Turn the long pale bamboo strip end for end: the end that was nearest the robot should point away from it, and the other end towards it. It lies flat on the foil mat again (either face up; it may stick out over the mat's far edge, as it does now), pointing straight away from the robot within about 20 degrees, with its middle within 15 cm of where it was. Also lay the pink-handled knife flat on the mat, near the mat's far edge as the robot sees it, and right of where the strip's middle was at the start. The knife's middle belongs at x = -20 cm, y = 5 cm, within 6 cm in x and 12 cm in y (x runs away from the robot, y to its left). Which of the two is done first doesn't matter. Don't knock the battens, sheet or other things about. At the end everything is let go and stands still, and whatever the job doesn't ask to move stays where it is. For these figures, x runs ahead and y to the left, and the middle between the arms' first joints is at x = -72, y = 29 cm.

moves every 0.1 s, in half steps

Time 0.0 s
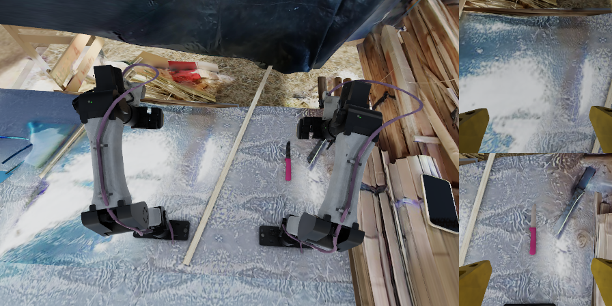C563 R574658352504588548600499493094 L431659361504588548600498494094

R498510501 L515508505497502499500
R497520502496500500500 L532516511496504500500
R496540505493502500494 L562532520489506502494
R494550506493502500494 L585546527485508502494
R492568510491502501494 L605558536482506502493
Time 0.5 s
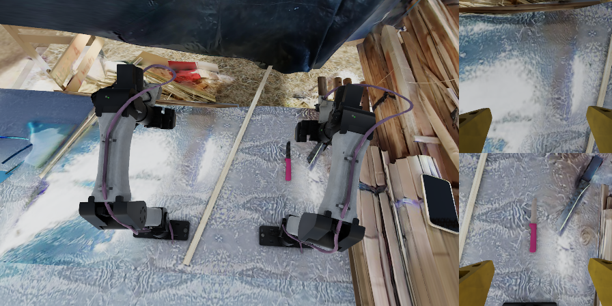C563 R573664352503590543600499493089 L440662363507590544599498487089

R493574511493504500500 L612566541480504503500
R492580517494504499495 L617570545480502505495
R493584519494504499500 L618572547480502505500
R494582520496506498495 L618570547483502506495
R494582520496506498500 L618560550486502504500
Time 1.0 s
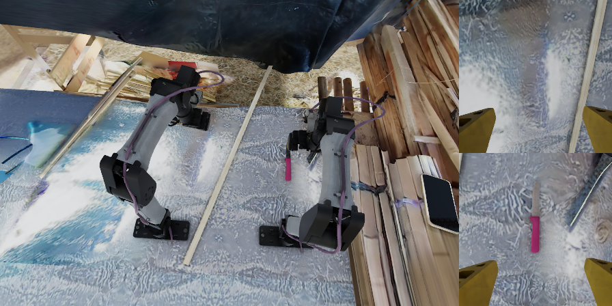C563 R571685353502594533600500493081 L469681372508596525597498476081

R497580521496506498495 L619560548489504505494
R497580521497504499500 L619562548487504506500
R498574520497504499495 L616568543485506507495
R497570518 L609570539485506507500
R499562517499502498495 L592572528484506508495
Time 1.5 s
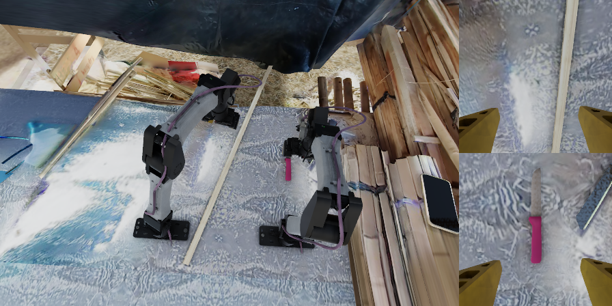C563 R570701355503596528600500491074 L495696383507598516595498469073

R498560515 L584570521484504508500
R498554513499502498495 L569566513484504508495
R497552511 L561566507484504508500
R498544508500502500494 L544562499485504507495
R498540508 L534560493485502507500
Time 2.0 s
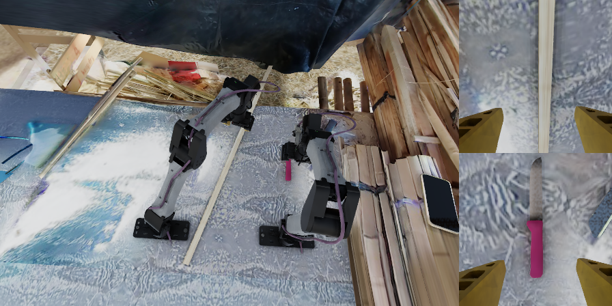C563 R569711356503596527600499490066 L509710389505599510594499465066

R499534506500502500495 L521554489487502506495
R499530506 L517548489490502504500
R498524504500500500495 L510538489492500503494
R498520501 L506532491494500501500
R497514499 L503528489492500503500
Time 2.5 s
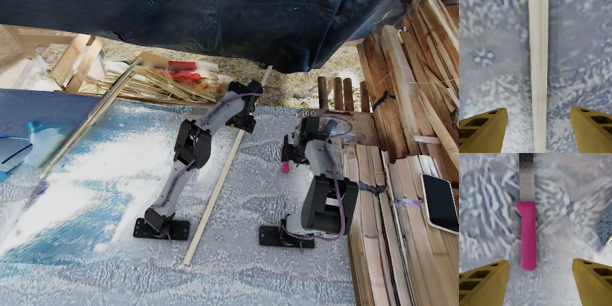C563 R570716357504596528599499490059 L512716390504600509593499464058

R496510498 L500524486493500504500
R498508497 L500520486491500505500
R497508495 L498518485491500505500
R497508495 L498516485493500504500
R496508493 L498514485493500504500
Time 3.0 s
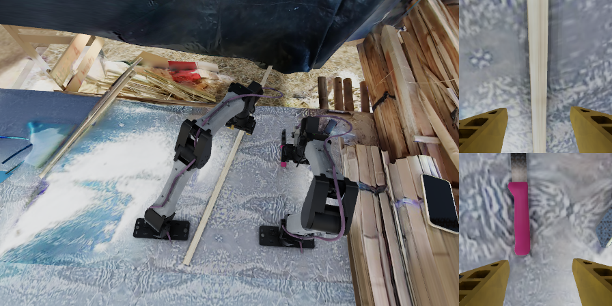C563 R570716357504596528599499490059 L512717390504600508593499464058

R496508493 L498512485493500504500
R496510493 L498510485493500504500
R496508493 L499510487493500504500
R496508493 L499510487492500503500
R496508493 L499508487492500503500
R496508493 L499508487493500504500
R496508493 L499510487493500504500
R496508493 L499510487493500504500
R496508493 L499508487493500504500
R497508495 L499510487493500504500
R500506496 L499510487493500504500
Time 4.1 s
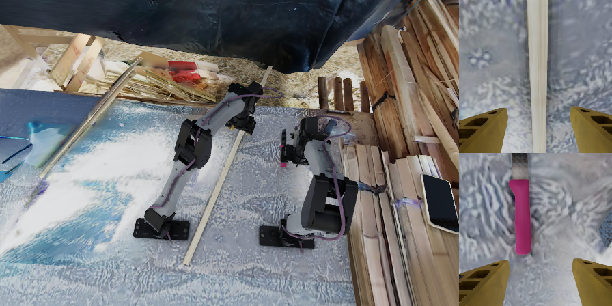C563 R569716357503596528600499490059 L512717390504600508593499464058

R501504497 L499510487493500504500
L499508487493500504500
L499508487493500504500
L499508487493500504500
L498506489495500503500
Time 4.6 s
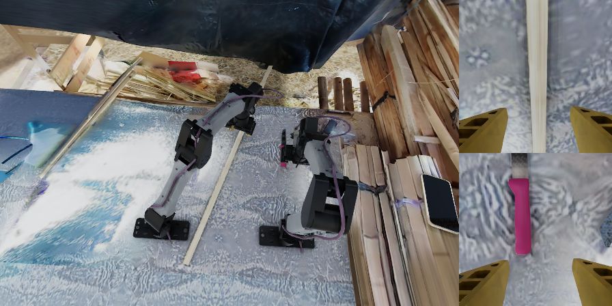C563 R569717357503596527600499490059 L512718389504600507593499464058

L498504489
L498504489
L498504489
R494500518 L498516489
R489498535 L498528489
R479502569 L498542489
R476498597 L499546491
R482514589509502499500 L501542494
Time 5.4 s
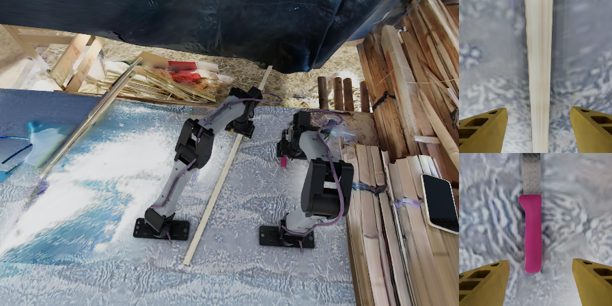C563 R566720365503597523600499492059 L511724388502600505593500464058

R491532565509502499500 L503538498
R499538536508502497500 L503530498
R499538524508502497500 L503524498
R499532517506500499500 L502522496
R500524514 L500522493
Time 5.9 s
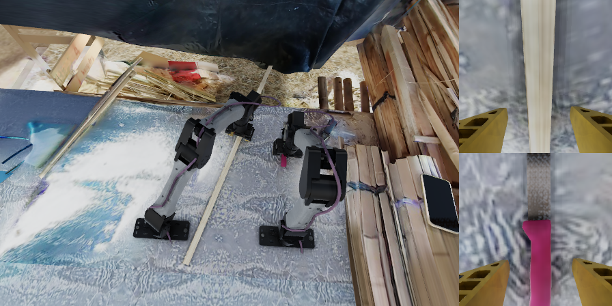C563 R565728369503597524600499491059 L512729389503600507593499464058

R501518516506500499500 L500522493
R500516512 L499524491
R501518509 L499522491
R500518507 L498524489
R498512504501500502486 L498516489494500501487
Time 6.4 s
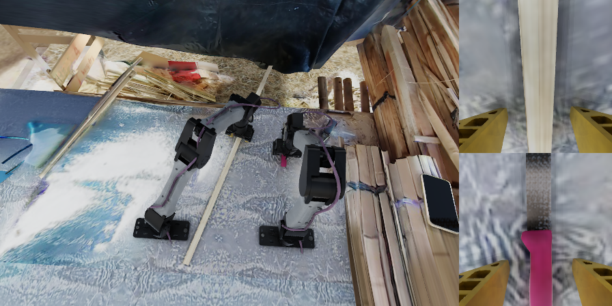C563 R565730371504596527600499490059 L512731389504600507593499464058

R500504500498500501487 L499506491496500500487
R500506496498500501465 L496506490495500503465
R499506494496500500472 L496506490495500503472
R499506494496500500485 L496506490495500503484
R499506494496500500494 L496506490495500503495
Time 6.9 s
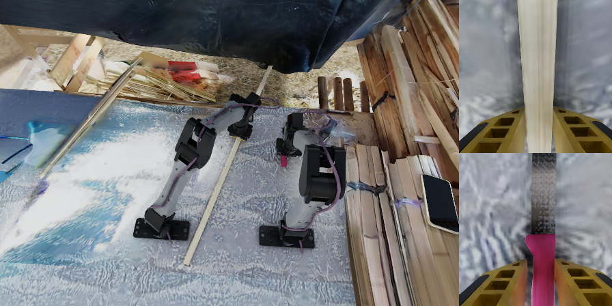C563 R565730372504596528600499490025 L512731389504600507593499464022

R499506494496500500494 L496506490495500503495
R499506494496500500494 L496506490495500503495
R499496494496500500476 L496492486495500503478
R499486494 L496478482
R498470497 L492454472
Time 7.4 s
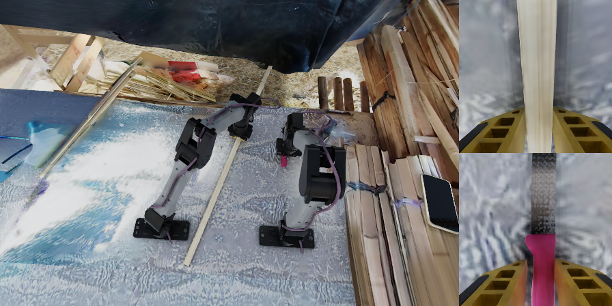C563 R565730372504596528600499490025 L512731388503600506593499464022

R497454499 L490430461
R499442503 L484412451497498499490
R498434508 L478398441
R499428517507502500490 L476400442503494493490
R499426522512504500490 L479412447505492492490
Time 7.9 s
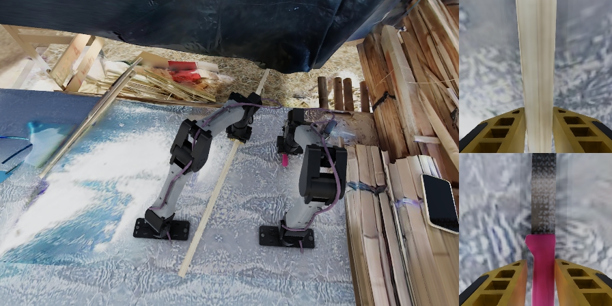C563 R565725370504598522599499489025 L509721379501600502593500464022

R500434523512506500490 L482434455505492492490
R499442524511506498490 L484452463505494492490
R499452524511506498490 L487464471505494492490
R500458523511504498490 L493466481506496491490
R502466518509502499490 L501464494510496489490
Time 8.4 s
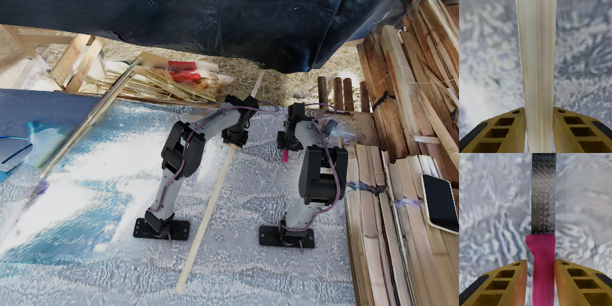C563 R565721372504597523599499486025 L505718371500600500595500468022

R502470518509502499490 L507464500512498488490
R502470518509502499490 L508464505510498489490
R502472518509500499490 L508464505510500489490
R502472518509500499490 L505464504511500491490
R502474518509500499490 L505464504511500491490
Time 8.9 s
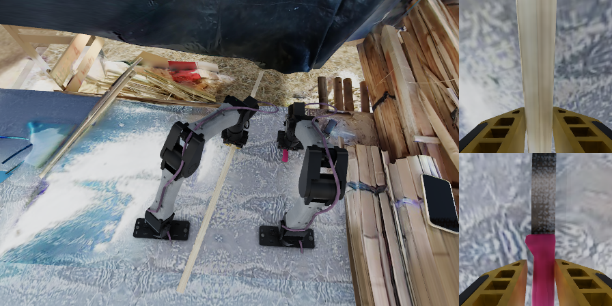C563 R565720372504597522599499486025 L505718371501600500595499468022

R502474518509500499490 L505464504509500492490
R502474518511500498490 L505464504509500492490
R502474518511500498490 L505464504509500492490
R502474518511500498490 L505464504509500492490
R502474518509500499490 L505464504509500492490
R502474518509500499490 L505464504509500492490
R501476516509500499490 L505468504509500492490
R501478513509500499490 L504478502506500494490
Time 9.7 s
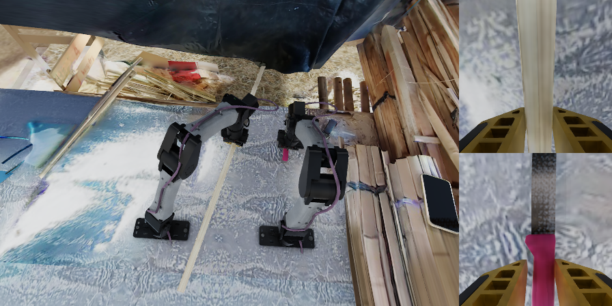C563 R565720373505597523599499485025 L506714372504600504595497468022

R500480512509498499490 L503494501
R500480512509498499490 L500506500
R500480512509498499490 L500508500
R500480512509498499490 L499508498
R500480512507498500490 L499508498
R502480511507500500490 L499508498
R500482512507500500490 L499508498
R500482512507500500490 L499508498
R500482512507500500490 L500508500
R500482512507500500490 L500506500
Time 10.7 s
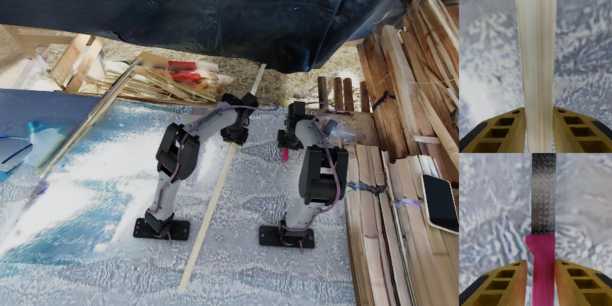C563 R565719373505597523599499485025 L506713372505600504595497468022

R500482512506498499490 L501504502
R502482511506498499490 L501504502
R500486507 L501504502
R499492503 L500504500
R501494502 L500504500
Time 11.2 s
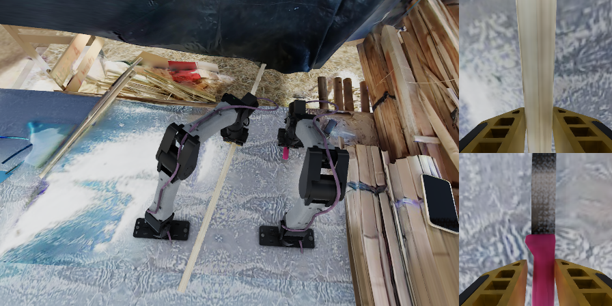C563 R565718374505597525599499485025 L506713372505600504595497468022

R501496502 L501504502
R500492519502506499490 L493504500500498500490
R499490533502512499490 L483502496500494500490
R499488567502526499490 L474500492500492500490
R498502584496536500490 L468492494502490496490
R497524598491548501490 L465484500504488495490
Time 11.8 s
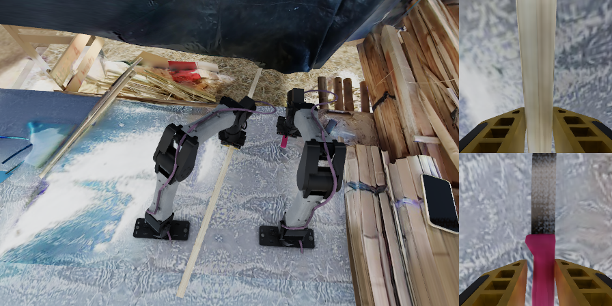C563 R564712388508595530597500475025 L503715369504600503595497470022

R497538601489556502490 L458482505506486494490
R499560583488554500490 L455484507504484495490
R501578563488548500490 L450488503504482495490
R506586529486536500490 L447490505503480493490
R507586512487528498490 L442488505503480493490
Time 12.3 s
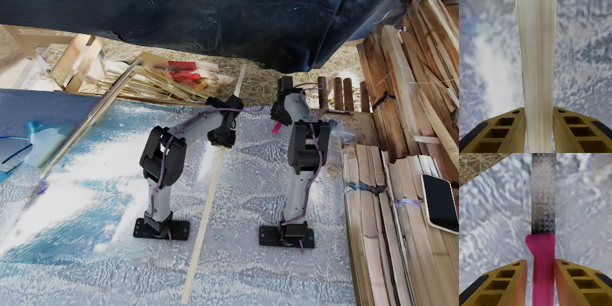C563 R563721405514596526587501451025 L493713367506600504598495480022

R507572503490518499490 L440488509503478493490
R505562504493512497490 L437486513503478493490
R504554507498508497490 L434488515503476493490
R503552505498506497490 L432488519503476493490
R504552500 L428488524504474495490
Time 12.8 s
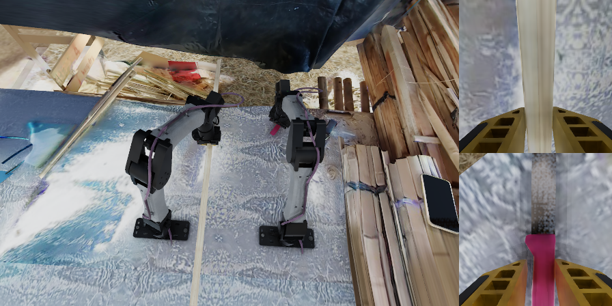C563 R563727407515596525584501446025 L479711369508599506600492495022

R505556492493502497490 L425488527504474495490
R504552488491502496490 L423488536503472493490
R503544486491502496490 L421488539503470493490
R504528488491502496507 L419486548505470492490
R504518488492502498500 L422484556506470494490
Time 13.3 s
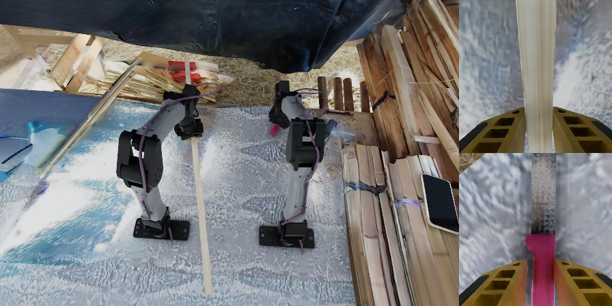C563 R563729407515596525584501445025 L463710374509599509598489516022

R504518488492502498533 L420480568507470493490
R504518488492502498532 L421480577507468493490
R504502488492502498519 L418492581503466493490
R504488488492502498500 L417500579499464494490
R500454488493504500500 L419498583497462492490
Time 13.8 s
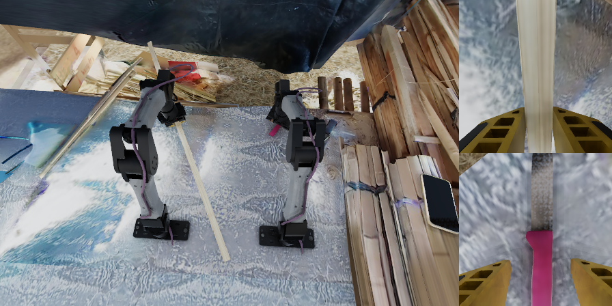C563 R563727407515596524584500445056 L447705389510598518592484537022

R496426486493506500500 L422494586499460491490
R486388478493514504500 L434492583498456489490
R476360468494520506500 L447492578498452489490
R460346450494530513500 L473492559497450488490
R447344437493540519500 L492492545494448487490
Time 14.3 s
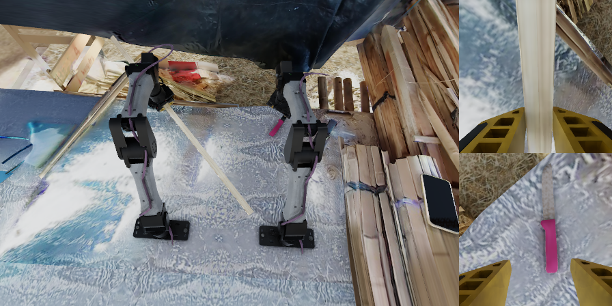C563 R559703408514596526578505437056 L437701405509596525577477560022

R434360421491550524505 L517490524493446485490
R427378413492558529505 L533490515495442484490
R421408403491564531500 L559492496496442486490
R419420404494570532500 L576488486497442488490
R429438415497566530500 L588480471503442489490
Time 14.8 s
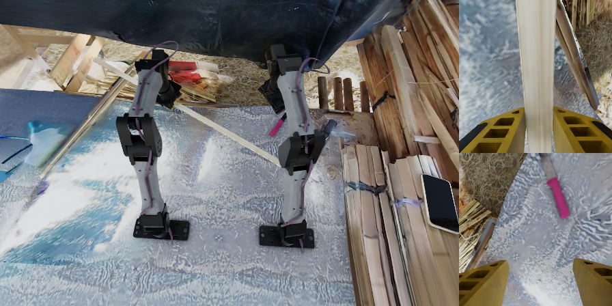C563 R544680396507597525552518416060 L449700404510597524552475582022

R436448431503564528500 L592464467509440492490
R445466442506558525500 L591456465516440495490
R451482451505556520500 L590458468517442497490
R452492464509552518500 L582472468516446499490
R454498475512550516500 L573484469515450502490
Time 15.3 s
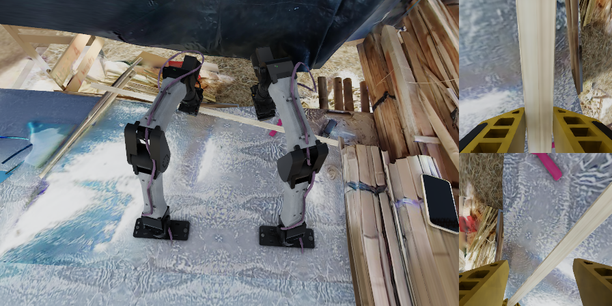C563 R532673384502596527521526406060 L472695393506595529527470591022

R463512483515546512505 L560492472515454505490
R470522493515544509505 L551492476513460506490
R481534507513536506500 L537490484514466508490
R488542519512530504500 L526490489514470508490
R497550525511520503500 L512492493511476507490
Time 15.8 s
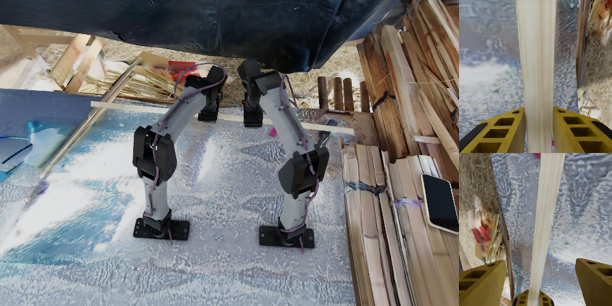C563 R525679381504595531500531405065 L486695386499594533513467594022

R502550527510514501500 L504492495511480507490
R502542527509508499500 L494490501510486505490
R503534528509506499500 L489490505509490506490
R506532525506504499500 L488488507508494505490
R508538521 L489488509508496505490
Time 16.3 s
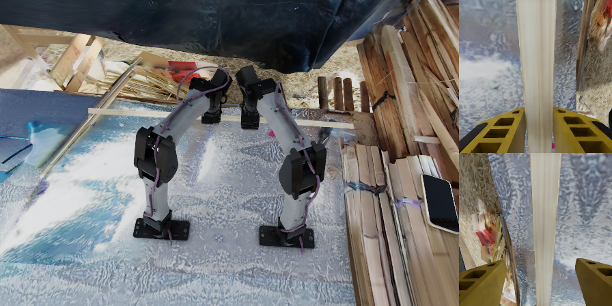C563 R524686385503594534496534406065 L488696385496594534508466594022

R508532514 L489488509508496505490
R508526509 L491488508508496505490
R510522505 L491488508508498505490
R511522503 L491488508508498505490
R513522502 L491488508508498505490
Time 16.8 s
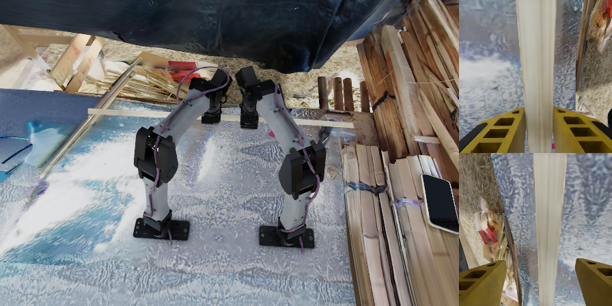C563 R524687386503593536495536407065 L487696385496594534507466594022

R512522500497502495500 L491488508506498506490
R512524500497502495500 L491490508506498506490
R512522500497502495500 L491488508505498504490
R512520500497502495500 L491490508505498504490
R512518500497502495500 L491488508505498504490
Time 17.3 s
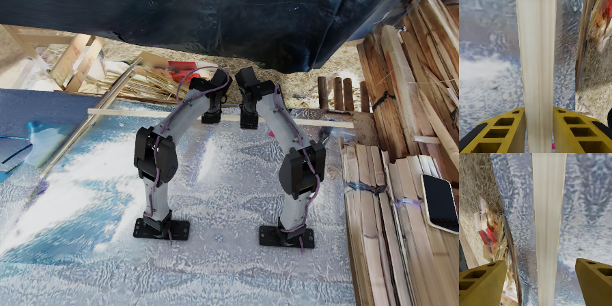C563 R524688386503593536495536407065 L487696385496594535507466594022

R512518500497502495500 L491488508507498503490
R512518500497502495500 L491488508507498503490
R512518500497502495500 L493488507507498503490
R512518500497502495500 L491490508505498504490
R512518500 L491490508505498504490
R510514501 L491488508505498504490
R506508501 L491488508505498504490
R504506502 L491490508505498504490
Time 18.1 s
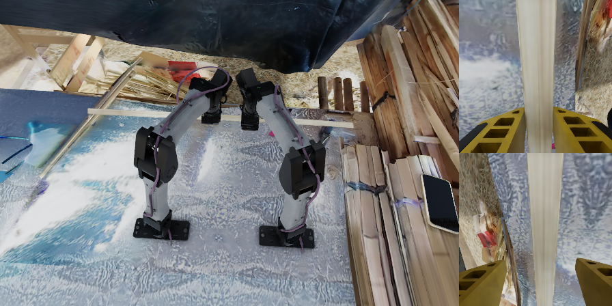C563 R525689386505594535495535407065 L487696385496594535507466594022

R503506501 L492488510507498503490
R503506501 L492488510507498503490
R503506501 L493488507507498503490
R503506501 L491490508505498504490
R503506501 L491490508505498504490
R503506501 L491488508505498504490
R503506501 L491488508505498504490
R502506499 L491488508507498503490
R500506500 L493488507507498503490
R510512501 L491488508507498503490
R520518502 L491490508505498504490
R521528503 L491490508505498504490
R515526505 L491490508505498504490
R503510505 L491488508505498504490
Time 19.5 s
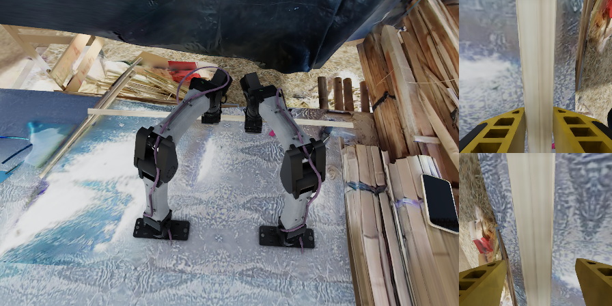C563 R529695386507594532494533406065 L487696385495594535507466594022

R496496505505496504500 L491488508505498504490
R494488506505498504460 L493490507507498503490
R495486503505498504460 L494488509507498503490
R496486500504498502460 L493490507507498503490
R496486500502498503474 L493490507505498504490
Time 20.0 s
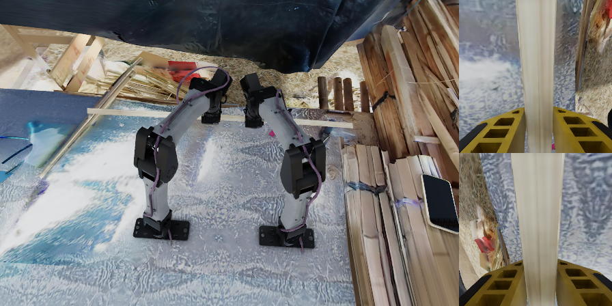C563 R529696387506594534495534406022 L487696385495594535507466594022

R496488498502498503479 L493490507507498503490
R496488498502498503480 L493490507507498503490
R496488498502498503480 L493490507507498503490
R495488496 L493490507507498503540
R495488496 L493490507507498503540
R495488496 L494490506505498504538
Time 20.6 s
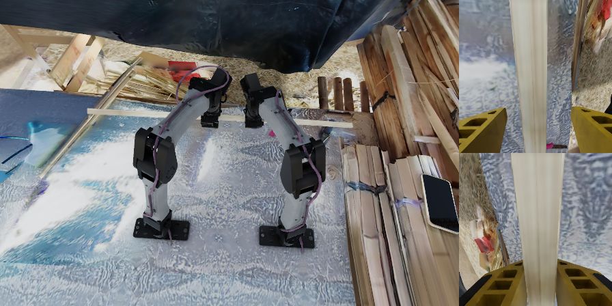C563 R529696387506594534495534406022 L487694386495593537507464593060

R496488498 L495500503499500503508
R496486498 L497506499
R496486498 L500508500
R496486498 L500508500
R496486498 L500508500
R508482502504496502490 L499490494
R521478508506494499490 L499474487
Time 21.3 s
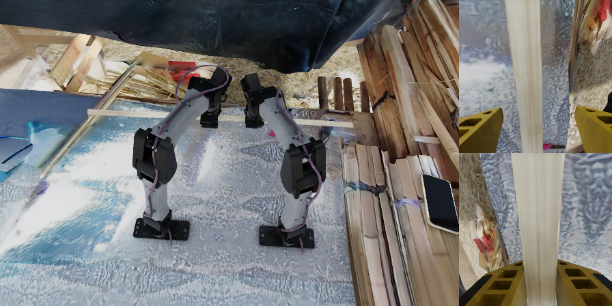C563 R530696387507594534496534406021 L486693386494592538506462592067

R544470518510488496490 L492442472496508505500
R560462524513484494490 L485418457494516506500
R579452533518478491490 L463404440490534514505
R592446542521472489490 L445402430487550520505
R602438547526464489490 L429424427482564525505
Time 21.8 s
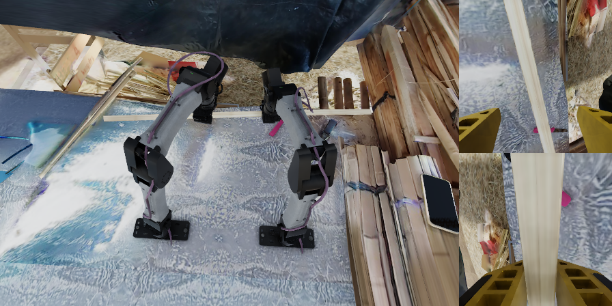C563 R547691392510591539504539408022 L482675381496591541521461590072

R607434551528460488490 L419448430480570529500
R606430554530456488490 L419470437479574531500
R604424558533452489490 L424480446481578530500
R603416563537450491490 L429486450486580530505
R604416565540448492490 L428492453488582531505
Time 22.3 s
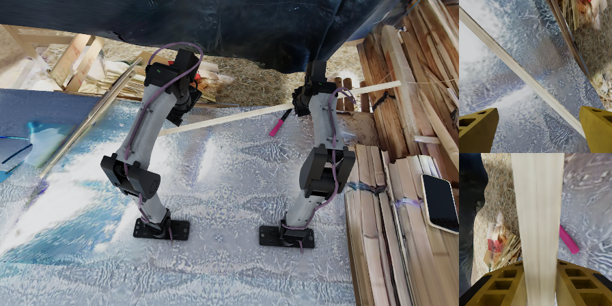C563 R575681399508585552523549416021 L462665371494592538559473576077

R604430562536446494490 L430494459490582530505
R603450561532444494490 L433494464495584529500
R598468552527440498490 L436496469498582527500
R594476541523438500490 L441498473501580525500
R562488513515432502490 L449494482505576520505
